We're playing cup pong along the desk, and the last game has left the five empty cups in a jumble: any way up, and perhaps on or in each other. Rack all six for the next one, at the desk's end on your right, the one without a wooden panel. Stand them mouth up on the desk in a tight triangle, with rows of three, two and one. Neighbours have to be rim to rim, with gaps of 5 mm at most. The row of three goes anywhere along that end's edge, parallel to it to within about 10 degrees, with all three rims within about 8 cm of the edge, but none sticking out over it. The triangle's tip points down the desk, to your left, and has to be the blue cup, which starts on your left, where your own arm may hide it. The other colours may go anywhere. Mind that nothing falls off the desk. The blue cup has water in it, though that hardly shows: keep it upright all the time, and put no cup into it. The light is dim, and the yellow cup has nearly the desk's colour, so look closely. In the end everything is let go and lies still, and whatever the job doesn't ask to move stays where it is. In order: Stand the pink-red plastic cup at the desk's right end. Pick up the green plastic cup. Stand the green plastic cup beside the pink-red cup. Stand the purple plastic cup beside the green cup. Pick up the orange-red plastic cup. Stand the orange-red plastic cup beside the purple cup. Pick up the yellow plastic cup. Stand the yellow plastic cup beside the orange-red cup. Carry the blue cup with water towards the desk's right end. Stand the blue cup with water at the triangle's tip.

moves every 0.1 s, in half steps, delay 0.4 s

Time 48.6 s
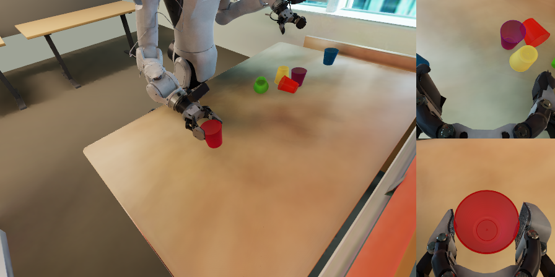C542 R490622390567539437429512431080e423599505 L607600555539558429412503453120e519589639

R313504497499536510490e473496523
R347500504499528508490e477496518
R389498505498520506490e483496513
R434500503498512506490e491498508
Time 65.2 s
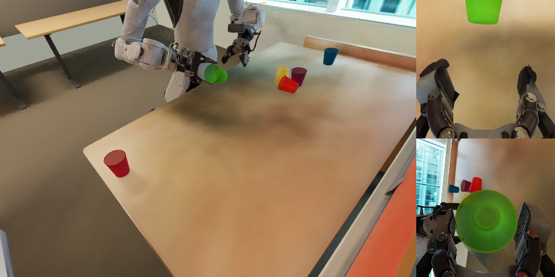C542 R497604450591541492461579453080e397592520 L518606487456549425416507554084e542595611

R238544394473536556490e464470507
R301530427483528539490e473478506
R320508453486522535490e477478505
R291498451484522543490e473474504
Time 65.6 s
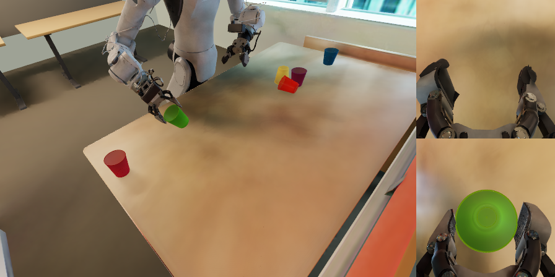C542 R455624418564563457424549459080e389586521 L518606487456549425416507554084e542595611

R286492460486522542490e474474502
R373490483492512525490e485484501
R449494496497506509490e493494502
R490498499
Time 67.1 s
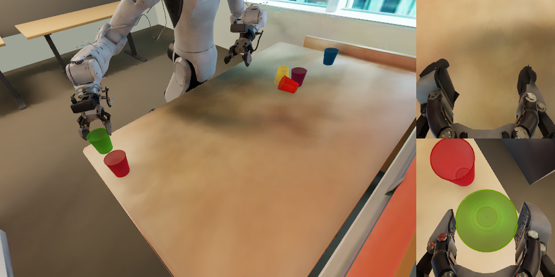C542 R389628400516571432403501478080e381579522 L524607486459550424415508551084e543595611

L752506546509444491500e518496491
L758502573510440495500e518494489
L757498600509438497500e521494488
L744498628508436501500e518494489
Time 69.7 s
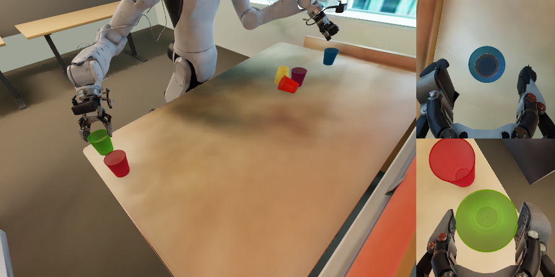C542 R390630398516571432402501478080e382579521 L667617573556571457439499421084e555591605

R512524489
R506518496
R503512497
R503506499498498499514
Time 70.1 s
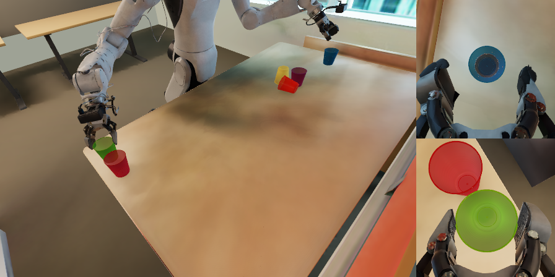C542 R395635393516571431402501478080e384581516 L667617573556571457439499421084e555591605

R502504501500498500511
R499504502500500500508
hold
hold
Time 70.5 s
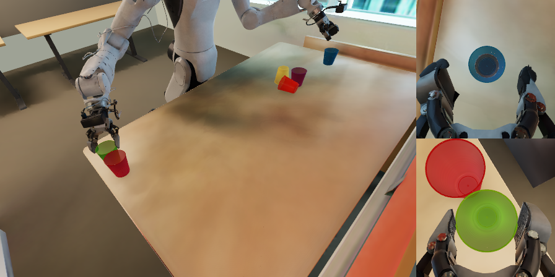C542 R396638392516570431402501478081e385582515 L667617573556571457439499421084e555591605

hold
R499488508
R497472514
R497440522
R494416530
R510406520
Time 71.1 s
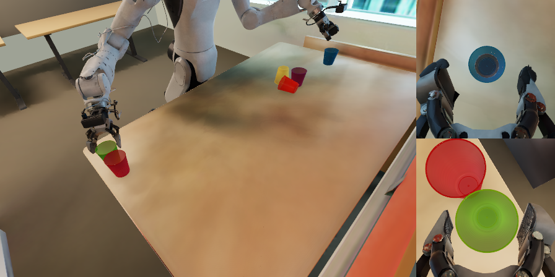C542 R396638392516570431403500477090e384582515 L667617573556571457439499421084e555591605

R528408509
R561418495
R579424484
R594428478
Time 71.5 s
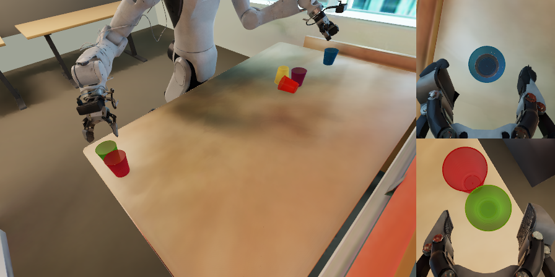C542 R395624397516571431402501478090e382580519 L667617573556571457439499421084e555591605

R596430477
R597430475
R594430477
R594428477
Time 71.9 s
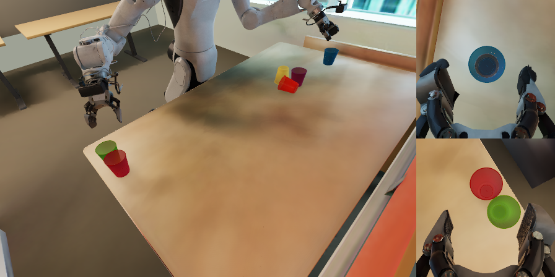C542 R406611396515571431402501479090e381578516 L667617573556571457439499421084e555591605

R594428477
R596428477
R596430477
R594430478e508422412
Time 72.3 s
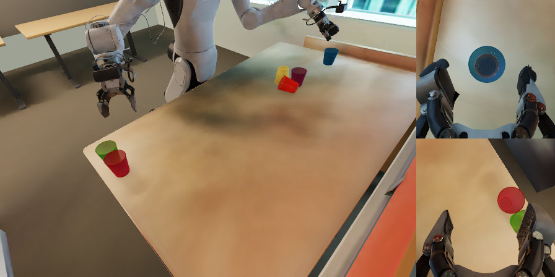C542 R424598392516571431402501479090e382575503 L667617573556571457439499420084e555591605

R590430477e510406413
R588430477
R589428475
R582428475
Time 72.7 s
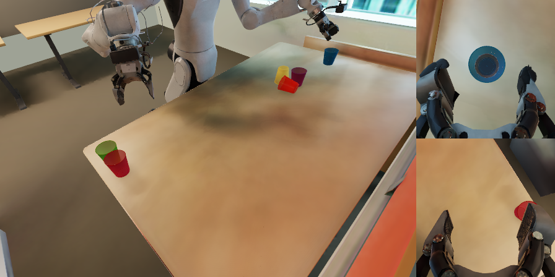C542 R443585388516571431402501479090e384566487 L667617573556571457439499420084e555591605

R583424473
R577432479e578506448
R566444486
R532468494
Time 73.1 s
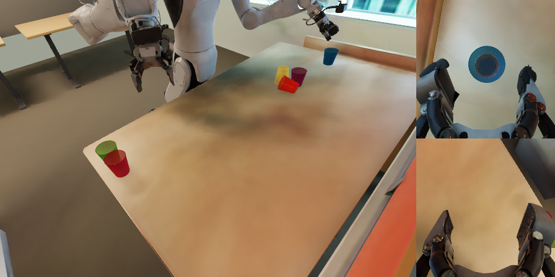C542 R460574384516571432403500478090e389550472 L667617573556571457439499421084e555591605

R509490499
hold
hold
hold
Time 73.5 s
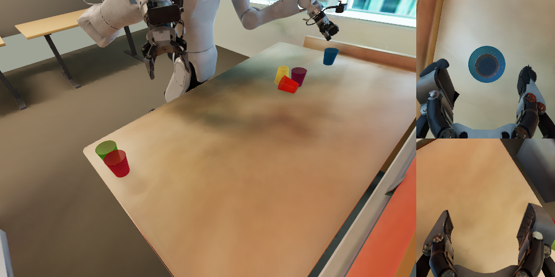C542 R471564381516570431402500478090e400550464 L667617573556571457439499421084e555591605

R510508501502498501500e507504498
R535530503504492501500e521514494
R570560511508482503500e539528492
R608590523511474504500e558542490
R647612540513466504500e579550490
R681624564513456504500e597556494
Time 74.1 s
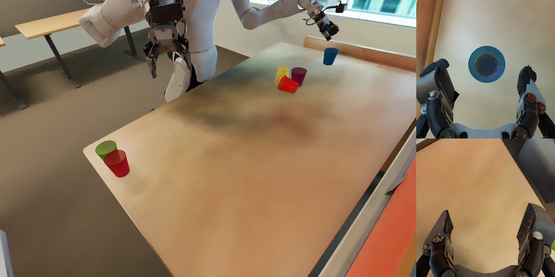C542 R474565381517571431403500476090e403551463 L667617573556571457439499420084e555591605

R708630597511448504500e611558503
R728628631510442501500e622556513
R740618671508436501500e632550523
R742600705504432499500e638540535
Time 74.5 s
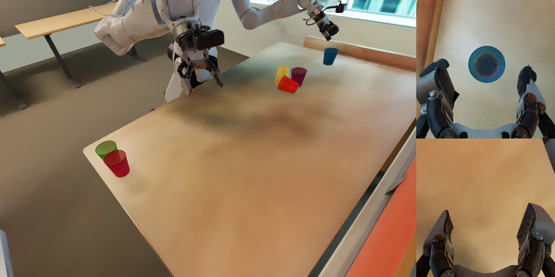C542 R498583386528576441410500457090e416559461 L667617573556571457439499420084e555591605

R644554632503458499500e584522526
R634542648503456497500e582516532
R665542700500444494500e604512547
R625530670501456496500e580510539
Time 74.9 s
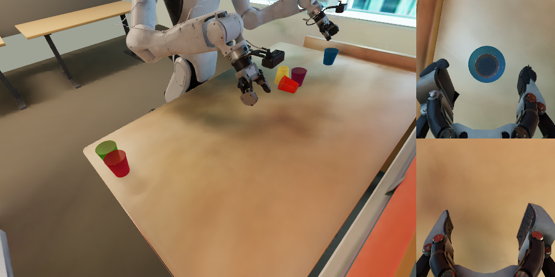C542 R544608415548579462436502423090e439569464 L667617573556571457439499420084e555591605

R604518668497458495500e573504541
R615514699494450492500e585498554
R625506765497438489500e599496571
R591496726497448491500e579492566
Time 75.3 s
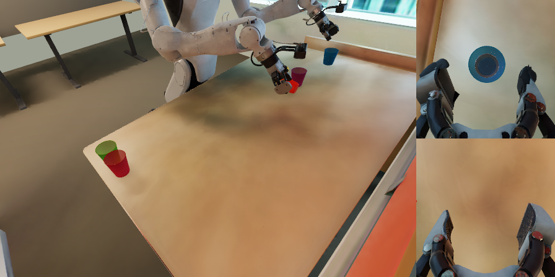C542 R575617450560578483467504406090e459573472 L667617573556571457439499420084e555591605

R563494683496458492500e561490556
R542492638496468492500e545490542
R522494579497482495500e523494525
R508498528501494498500e508498509
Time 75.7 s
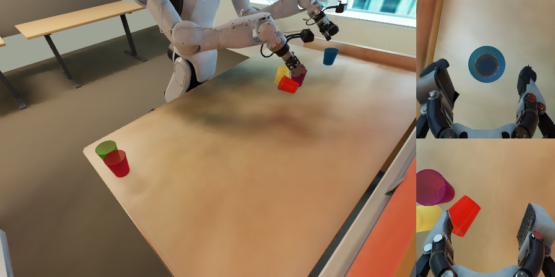C542 R597619491567574503502503400090e474573482 L667617573556571457439499420084e555591605

R501500504
hold
hold
hold
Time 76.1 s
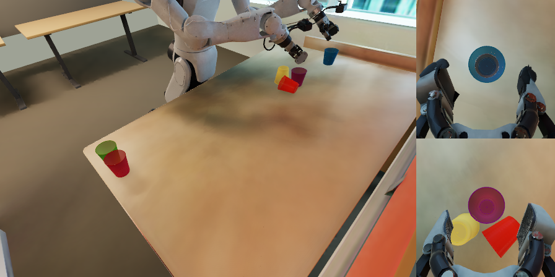C542 R604618516568571515521501402090e483571490 L667617573556571457439499420084e555591605

R502510501500500500506
R502520501500500500506
R504536501
R508544503
R511550504
R513550506
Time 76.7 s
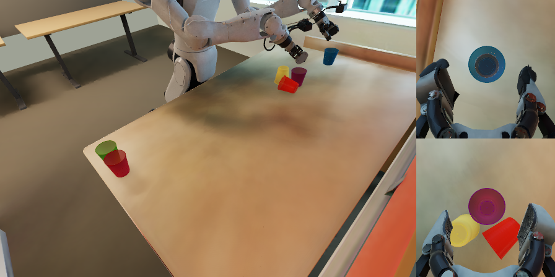C542 R604619515569571515521501402093e483571491 L667617573556571457439499420084e555591605

R513548506
R511548506
R509542503
R508538503
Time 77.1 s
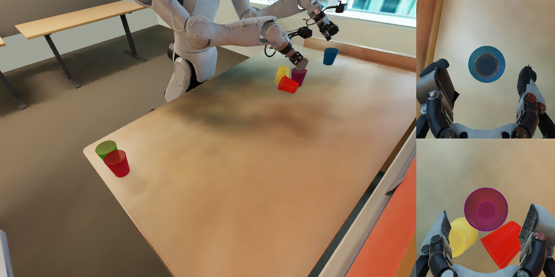C542 R607628516569571516521501402095e485572495 L667617573556571457439499420084e555591605

R506526502
R503518503
R503508503500500500493
R501504503500500500493
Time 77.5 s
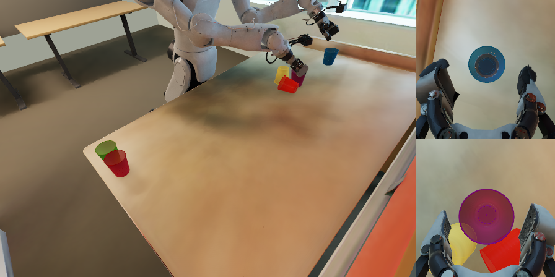C542 R609635516569571516521501402095e488572499 L667617573556571457439499420084e555591605

R499500502500500500486
R499500502500500500486
R499502502500500500486
R498502499499500502486
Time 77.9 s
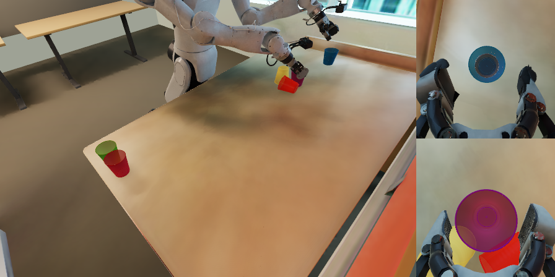C542 R610638516568571515521501402092e490571502 L667617573556571457439499420084e555591605

R498502499499500502493
R498502499500500500493
R498486499500500500493
R500470500
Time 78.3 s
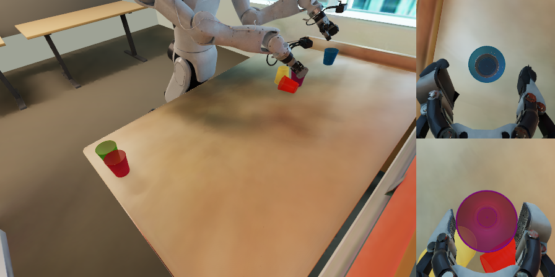C542 R610638517569571516521501402080e490571502 L667617573556571457439499420084e555591605

R504430501
R506396500
R506378496499502496490
R502378488e497466453
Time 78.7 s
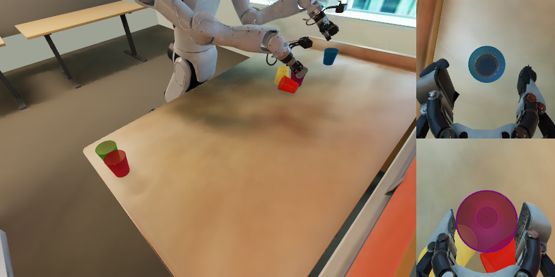C542 R609636517568572515521501402080e489571500 L667617573556571457439499420084e555591605

R493392464501514496490e491470451
R487404437499524497490
R479418423499532497490
R478418415499536497490
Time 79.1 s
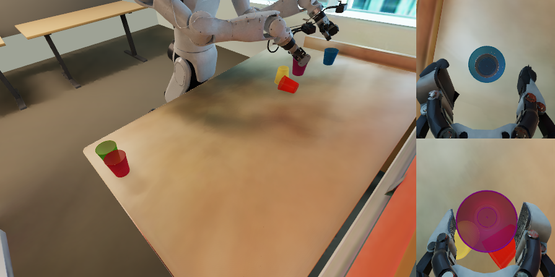C542 R609616516568572515520502402080e487568493 L667617573556571457439499420084e555591605

R475422410499536497490
R476422408499536497490
R475426411499536497490
R477426417499534497490
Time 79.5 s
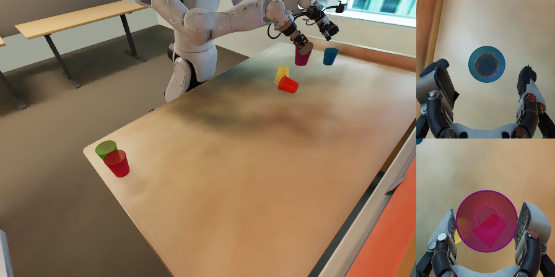C542 R605602503569572501500501400080e485564485 L667617573556571457439499420084e555591605

R484444440499524497490
R490458459499516497490
R496478482500506500490
R500486494
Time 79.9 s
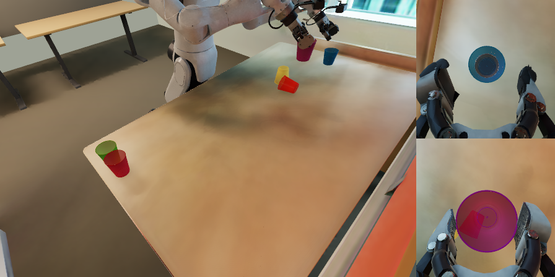C542 R599589484567572482473501404080e482560479 L667617573556571457439499420084e555591605

R501494498
R500496500
R502496501
R502496501
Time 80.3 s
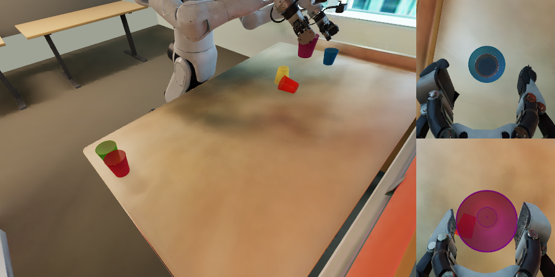C542 R597583477565572475464500407080e482557477 L667617573556571457439499420084e555591605

R502496501
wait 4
R501498498501502498490e498504499
R498494493502504494490e496510501
R497490484505508491490e492520504
R494488473509512491490e490528505
R490486459512516489490e487534508
R483486444515520486490e482542511
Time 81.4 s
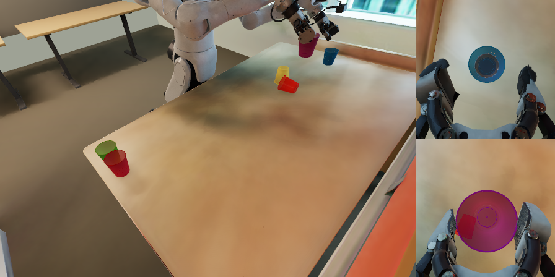C542 R598582477566571475464501407080e482557477 L667617573556571457439499420084e555591605

R472490427518526485490e475548513
R456498405518534483490e470554513
R440508387520540484490e466556518
R421522370520544485490e463558523
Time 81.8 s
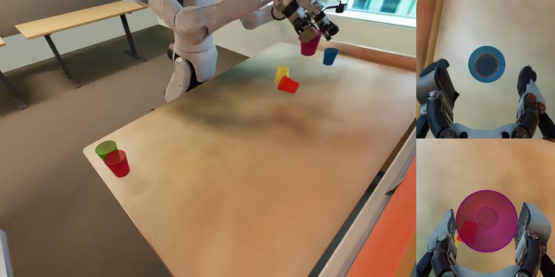C542 R597578471569567473456509411080e479563478 L667617573556571457439499420084e555591605

R396538356518550489490e460560527
R368558344519556494490e454560529
R339574343518560496490e449558532
R308590348517562499490e446558535
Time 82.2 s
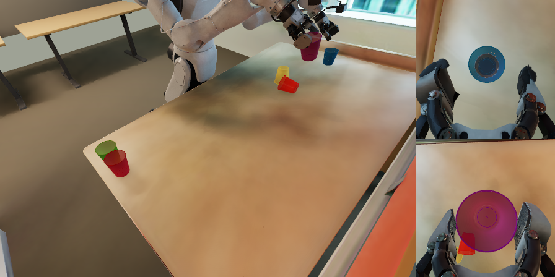C542 R587577450569562464438525426080e474573481 L667617573556571457439499420084e555591605

R279604359515564505490e442554540
R255612376514568509490e442550542
R236612401513568513490e440544541
R220608428511566516490e440540541
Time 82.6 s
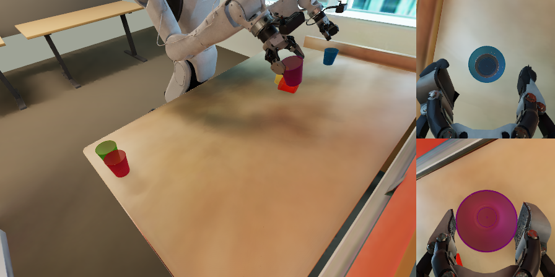C542 R560587419555564446417536458080e465584487 L667617573556571457439499420084e555591605

R214598453510564520490e440534541
R218584480509560524490e442528540
R231566505506556525490e447524539
R248550522506552525490e449520538
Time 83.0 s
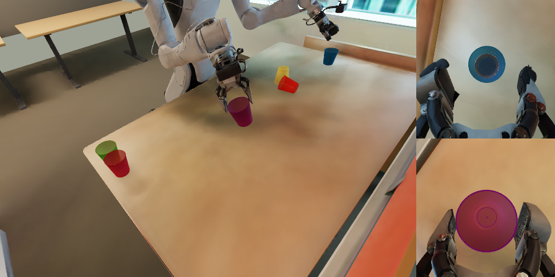C542 R510607395521571433405531503080e454593495 L667617573556571457439499420084e555591605

R275536535505544523490e455514534
R308522539504538520490e460510531
R344512539503530518490e466508525
R389504530502522513490e475504517
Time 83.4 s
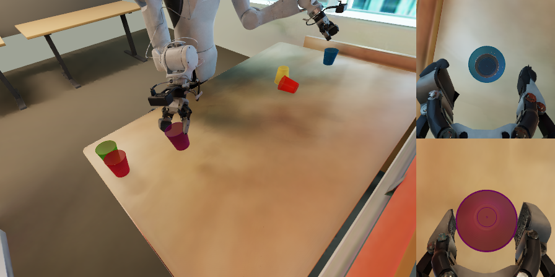C542 R449624393477575438413512547080e442599504 L667617573556571457439499420084e555591605

R432500520501514509490e486502510
R472498508501506504490e492502504
R491498503
R496498501
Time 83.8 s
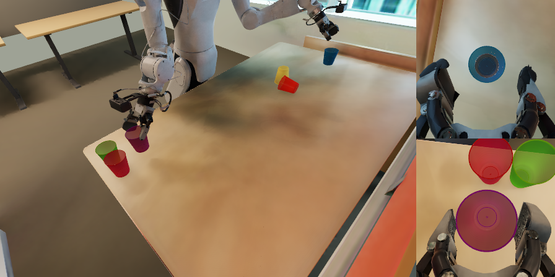C542 R420627399457572446423502564080e437601508 L667617573556571457439499420084e555591605

hold
hold
L500498494e503500499
L500494475498504499500e505498497
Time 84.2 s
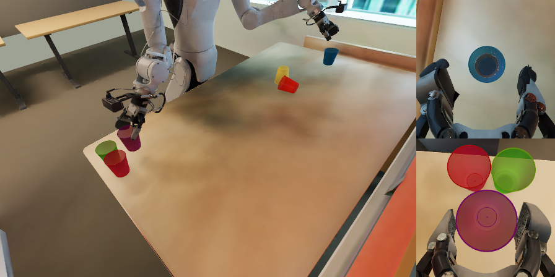C542 R414627401453571448426500567080e435601509 L667617573556571457439499420084e555591605

L498486449494506500500e509496492
L498478423491508501500e515492488
L495470401489512503500e520490485
L487466382489514503500e523488482
L477462368488516504500e522486478
L465458353487518506500e525484475
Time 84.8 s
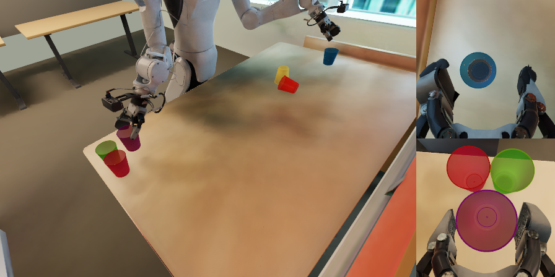C542 R414626401453571448426500567080e435601509 L666616566554570453438496422084e556590604

L454456348489518507500e528480473
L440460343491520508500e530478472
L427464345494522511500e533474471
L416468352497522514500e534470469
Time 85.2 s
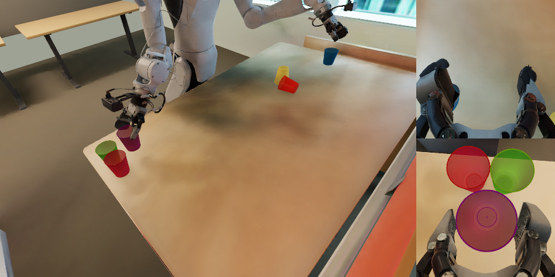C542 R414626401453571448426500567080e435601509 L663609541547567442431487429084e560588600

L405474361501522515500e534468469
L397484373506522515500e531468470
L391496390510520514500e530466472
L389508408514516515500e530466474
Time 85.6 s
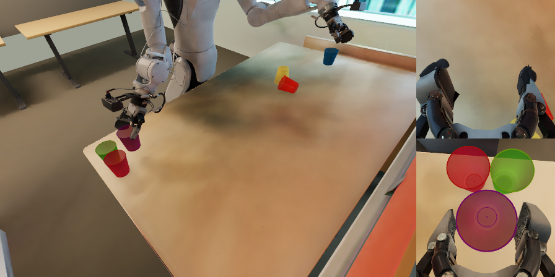C542 R414626401453571448426500567080e435601509 L649602510533566432424476440084e566584595

L391520428518514515500e529464476
L398532447523512514500e527462475
L408540467525508513500e527460477
L418548485530506510500e526460479
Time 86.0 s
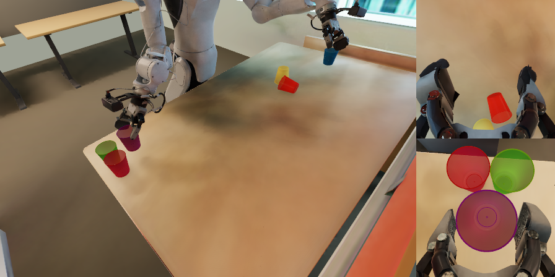C542 R414626401453571448426500567080e435601509 L628599485515571431420468450084e572577589

L433554505534502507500e523460480
L448556518534498505500e522462484
L460558531532494504500e521464488
L473556542533492503500e518464489
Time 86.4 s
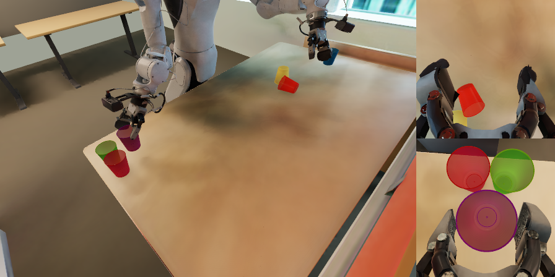C542 R414626401453571448426500567080e435601509 L606606475501582442421466450084e577570584

L487552551534490499500e518466491
L499546554532488498500e516466491
L505540554528486497500e515470494
L513536555527486496500e512474496
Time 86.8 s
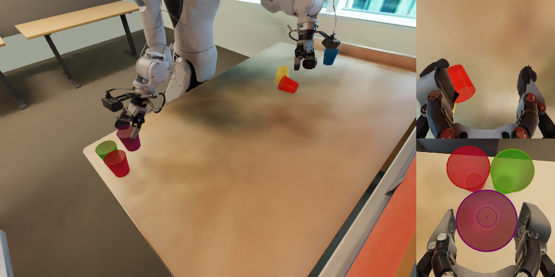C542 R414626401453571448426500567080e435601509 L595618479497593462424474441084e581563580

L515528551522488497500e511476497
L516522546518488496500e509480499
L517516537515490494500e507484498
L514512528511494497500e505488497
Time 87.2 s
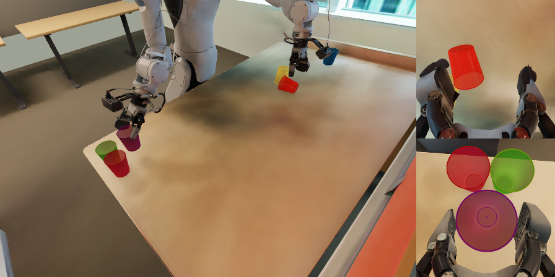C542 R414626401453571448426500567080e435601509 L593628491500599485431489429084e584556578

L511506518507496498500e503492499
L508502509e502496501
L503500503
hold
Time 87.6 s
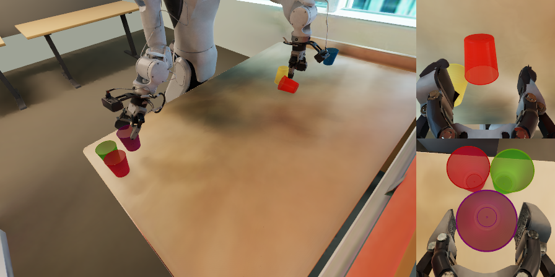C542 R414626401453571448426500567080e435601509 L595631497502600495435498424084e585553578

hold
hold
R498506499 L500510500
R497512497 L501520498
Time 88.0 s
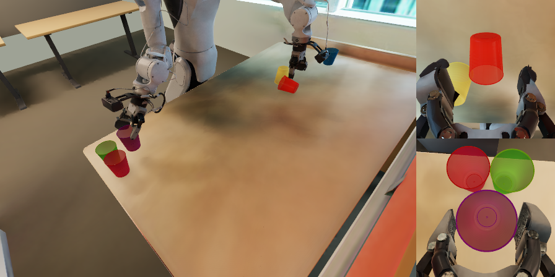C542 R414626401453571448426500567080e435601509 L596632499503600497436500423084e585553578

R494524494e536500506 L498536499
R490530492e547498505 L496546499500502500500
R496534494 L496552499
R494532492 L496552499
R494530492e525498500 L497550501e484512484
R496526494e532496500 L497550501e484512484
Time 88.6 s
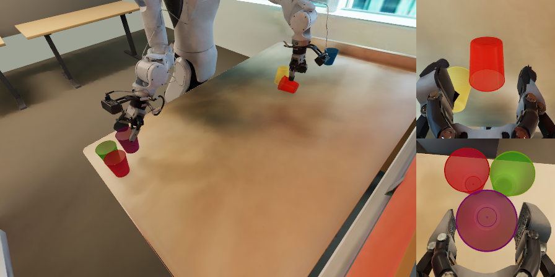C542 R412630400452571448426499567080e438601509 L597637499504600497436500423084e584555577

R501522498 L501544503
R501518498 L499538502
R501514498 L497528501
R501510498e523496501 L497518501
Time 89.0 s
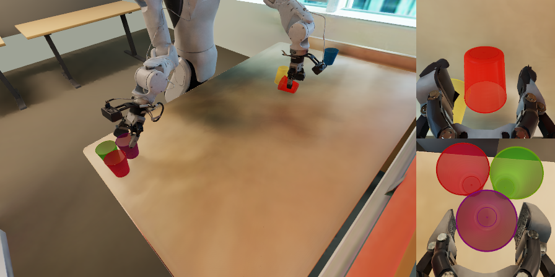C542 R410635398452571448426499567080e442600509 L596646498503600496436499423084e581558575

R501506498498498499514e523496501 L498510499502500501493
R504504499499500497511 L498506499502500501493
R504504501501500498508 L498502499500500500486
R504502499 L498500499499500502486
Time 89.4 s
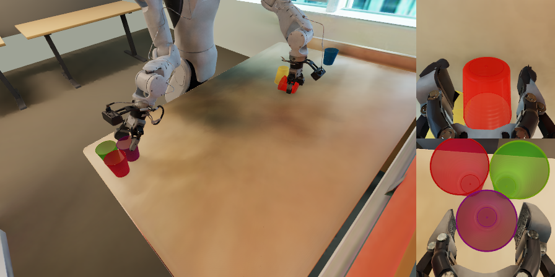C542 R410637398452571448426499567080e444600509 L597652499504600497436500423084e579560573

L498500499500500500486
L500500500500500500486
L500500500500500500486
L500500500500500500493
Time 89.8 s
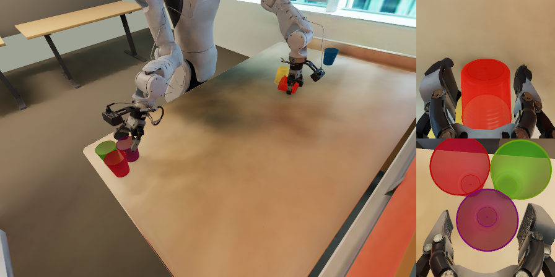C542 R410638398453571447426500567090e447600509 L596653499503600497436500423071e578560572

L500500500500500500493
R503490503 L500486500500500500493
R506480506 L500470500
R513456513 L503432499
